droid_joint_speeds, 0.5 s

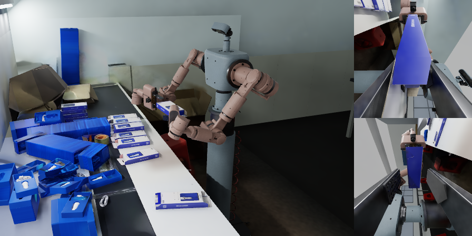R joints -63 76 79 -77 108 95 12, 390 -65 285, -23 97 0, 0 0 -100, 47. L joints -121 -99 79 -85 -89 118 -27, 375 129 283, -33 -94 0, 0 0 100, 29. Camera 944 1739 874, -32 -88 -34, -94 34 0

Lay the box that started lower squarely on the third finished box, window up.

[0.02, 0.01, -0.01, 0.06, 0.00, 0.03, -0.03, 0.44, 0.00, 0.00, 0.00, 0.00, 0.00, 0.00, 0.00, 0.69]
